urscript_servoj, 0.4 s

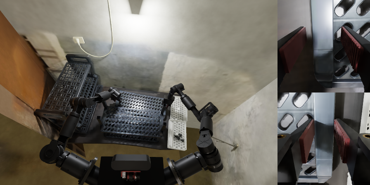R joints -45 56 61 -60 56 84 38, 589 -333 69, 5 0 -100, -19 -98 -1, 28. L joints -6 78 53 -45 -144 40 -27, 654 183 57, 21 -4 -98, -20 -98 0, 50. Camera -93 -11 1461, 52 -2 -85, 0 -100 3
servoj([-0.7936, 0.9861, 1.0720, -1.0422, 0.9839, 1.4607, 0.6664]) # right
rq_move(171) # right
servoj([-0.1050, 1.3627, 0.9189, -0.7886, -2.5059, 0.6994, -0.4653]) # left
rq_move(105) # left

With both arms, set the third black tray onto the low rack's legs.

rq_move(255) # right
servoj([-0.1050, 1.3645, 0.9188, -0.7880, -2.5071, 0.7002, -0.4675]) # left
rq_move(144) # left
